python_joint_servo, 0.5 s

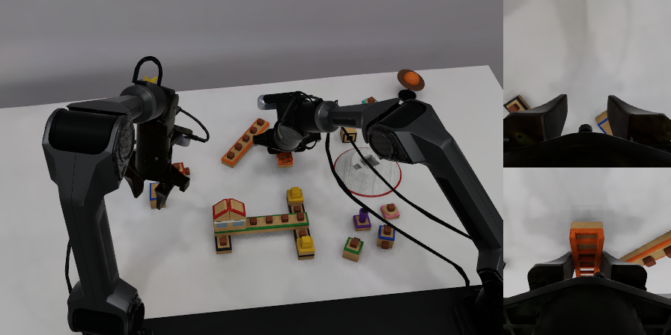R joints 32 145 -104 -28 31 55, 492 -26 42, 50 2 -87, -1 100 2, 31. L joints -19 102 -62 11 60 8, 291 255 148, -3 15 -99, 53 84 12, 43. Camera -489 151 1047, 68 -7 -73, -11 -99 0
right.servo_j([0.558, 2.531, -1.814, -0.488, 0.539, 0.953])
right.gripper.move(0.031)
left.servo_j([-0.325, 1.785, -1.084, 0.196, 1.039, 0.133])
left.gripper.move(0.043)

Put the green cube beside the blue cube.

right.servo_j([0.593, 2.541, -1.783, -0.558, 0.536, 1.053])
right.gripper.move(0.000)
left.gripper.move(0.044)
